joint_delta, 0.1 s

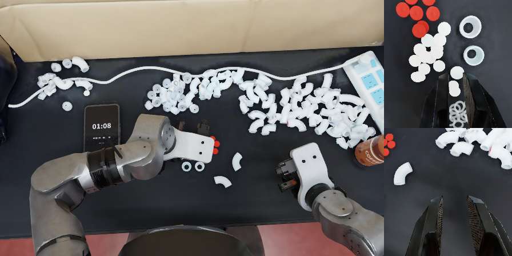R joints 24 -64 -10 -45 72 46 -15, 194 -191 70, 59 22 -78, 34 -94 -1, 23. L joints -60 34 -66 -14 9 63 -72, 228 22 31, -7 -22 -97, -98 21 2, 12. Camera 107 -3 766, 24 0 -97, -3 -100 -1

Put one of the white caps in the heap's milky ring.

R500500500500500500500499 L511477476419522603516492
